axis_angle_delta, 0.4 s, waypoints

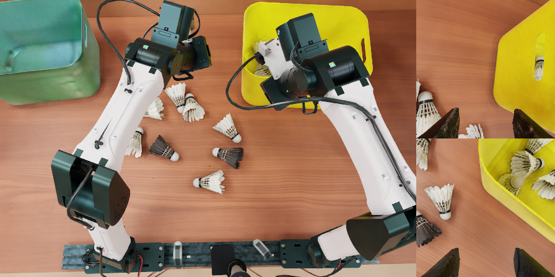R 354 -128 253, 35 12 -93, 53 -85 9, 41. L 461 43 226, 51 -35 -79, 2 -91 41, 40. Camera 23 26 908, 32 0 -95, -2 -100 -1

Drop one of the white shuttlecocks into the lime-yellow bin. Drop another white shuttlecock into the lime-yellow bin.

right position: -8.2 8.4 -4.5; rotation: -0.25 0.27 0.93 27.8; gripper: 4.0
left position: -2.9 9.7 -5.0; rotation: -0.25 0.58 0.78 44.6; gripper: 3.9
